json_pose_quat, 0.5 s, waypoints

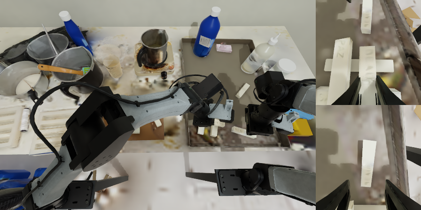R 183 -369 74, -7 -16 -98, -96 27 3, 49. L 220 -233 62, -17 -62 -77, -96 29 -3, 21. Camera 53 -4 599, 42 -3 -91, -6 -100 0
{"right": {"position": [0.183, -0.369, 0.074], "rotation": [0.078, 0.601, -0.794, 0.043], "gripper": 0.049}, "left": {"position": [0.220, -0.233, 0.062], "rotation": [0.267, 0.555, -0.758, 0.213], "gripper": 0.021}}

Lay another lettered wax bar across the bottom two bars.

{"right": {"position": [0.183, -0.377, 0.068], "rotation": [0.083, 0.560, -0.822, 0.056], "gripper": 0.050}, "left": {"position": [0.214, -0.230, 0.060], "rotation": [0.280, 0.545, -0.764, 0.203], "gripper": 0.000}}
